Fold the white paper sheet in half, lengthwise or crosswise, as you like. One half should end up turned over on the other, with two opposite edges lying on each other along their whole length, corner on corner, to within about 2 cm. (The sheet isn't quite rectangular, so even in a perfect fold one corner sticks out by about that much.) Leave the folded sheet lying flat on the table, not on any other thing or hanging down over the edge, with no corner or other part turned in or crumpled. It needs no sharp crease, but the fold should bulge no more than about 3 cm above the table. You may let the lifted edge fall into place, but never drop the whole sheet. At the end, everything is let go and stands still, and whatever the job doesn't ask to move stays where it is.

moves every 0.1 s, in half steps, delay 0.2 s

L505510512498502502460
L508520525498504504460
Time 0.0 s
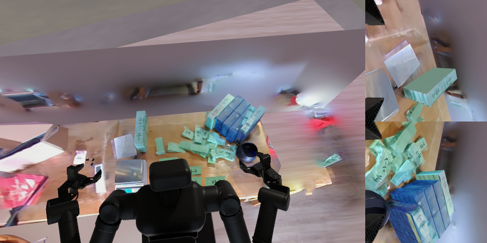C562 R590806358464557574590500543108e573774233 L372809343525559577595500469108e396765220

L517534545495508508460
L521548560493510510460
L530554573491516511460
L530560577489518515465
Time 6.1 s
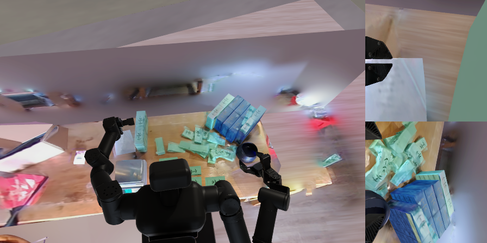C562 R590806358464557574590500543108e573774233 L385867422494598518528519406009e397770331

L502486494
L503472488498498500492
L508464481
L514462475498500498492
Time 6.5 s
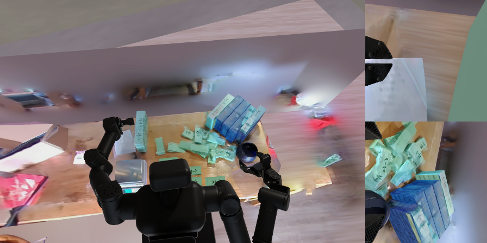C562 R590806358464557574590500543108e573774233 L384864420494598517529519406009e394770329

L517466467498498498492
L517470465498498498492
L519478459
L517482459498498500492
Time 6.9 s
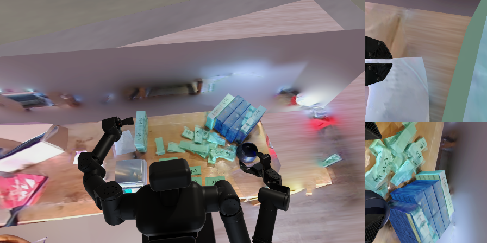C562 R590806358464557574590500543108e573774233 L387856414495599516531517406009e386770323

L517490457496498500492
L519494457496498498492
L518498455496498498492
L518502455496498498492
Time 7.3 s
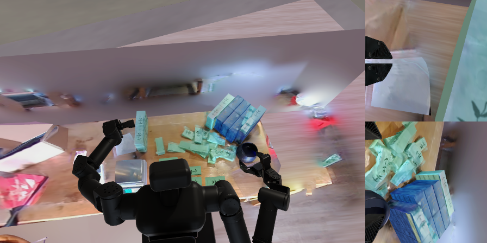C562 R590806358464557574590500543108e573774233 L390853405495599514533515407009e381770317

L517506457
L517508457496498500492
L517510457496496498492
L517512459
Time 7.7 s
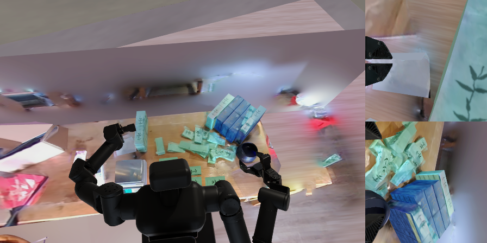C562 R590806358464557574590500543108e573774233 L393854397495599511535512407009e378771311

L515518459496498498492
L517520461
L515518465496498500492
L513518467
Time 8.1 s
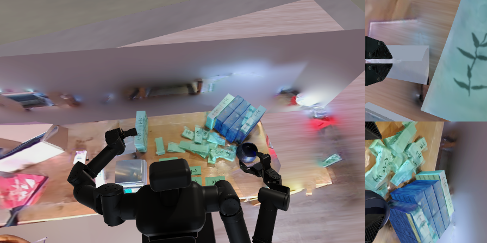C562 R590806358464557574590500543108e573774233 L396857389496600509537510407009e377773307

L512520471498498498492
L510520473
L508516479498498500492
L508514481
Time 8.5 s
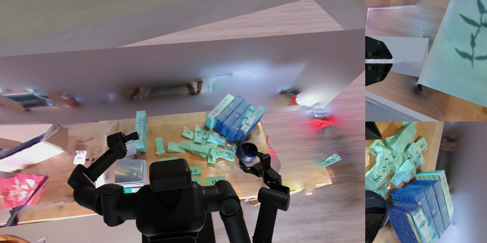C562 R590806358464557574590500543108e573774233 L398860383497600508538508408009e377774305

L507512485
L507512487498500498492
L502506494
hold
